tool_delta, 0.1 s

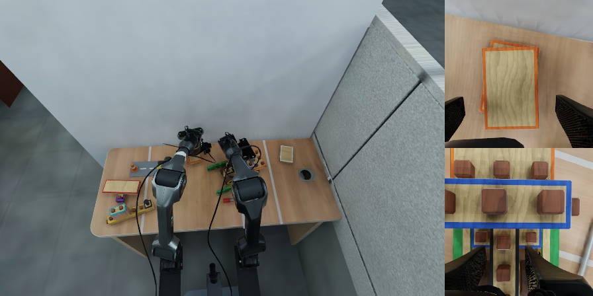R 76 941 531, 24 97 8, 37 -1 -93, 42. L -134 973 618, -8 97 23, 96 1 28, 98. Camera 1026, 0 83 56, 100 0 0

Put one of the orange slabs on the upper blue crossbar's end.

R500499519501500500501 L502502519500501500501
